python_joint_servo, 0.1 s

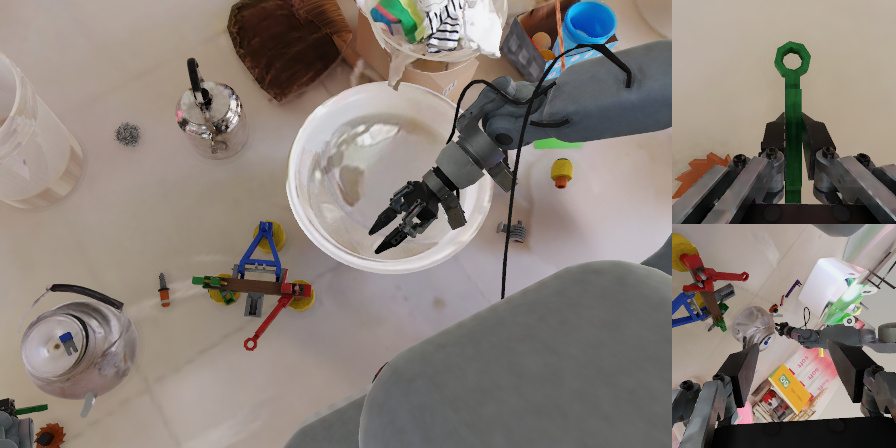R joints 58 33 -132 110 -83 5 49, 286 -94 414, -18 86 -47, -71 22 67, 59. L joints 49 -31 19 -43 -134 6 -20, 364 751 57, 31 38 -87, 94 -27 21, 12. Camera 110 68 1198, 28 -14 -95, -44 -90 0
right.servo_j([1.004, 0.582, -2.307, 1.922, -1.446, 0.091, 0.846])
right.gripper.move(0.059)
left.servo_j([0.852, -0.533, 0.325, -0.754, -2.344, 0.103, -0.351])
left.gripper.move(0.012)

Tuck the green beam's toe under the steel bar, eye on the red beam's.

right.gripper.move(0.060)
left.servo_j([0.897, -0.480, 0.311, -0.842, -2.377, 0.076, -0.368])
left.gripper.move(0.000)
